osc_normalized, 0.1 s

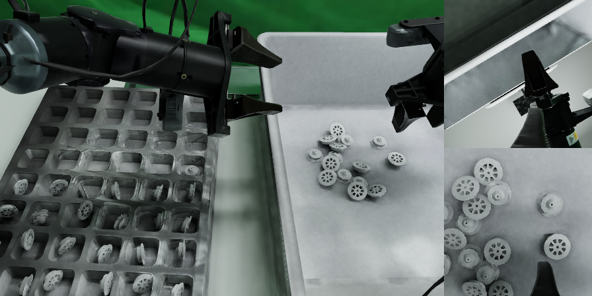R 446 -244 108, 19 3 -98, 21 -98 1, 49. L 415 -21 192, 25 -88 -41, 86 1 52, 54. Camera 29 33 509, 66 1 -75, 2 -100 1

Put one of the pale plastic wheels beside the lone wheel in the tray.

[0.002, -0.001, -0.010, 0.000, 0.000, 0.000, 0.04, 0.002, -0.015, -0.008, -0.003, -0.004, -0.006, -0.09]
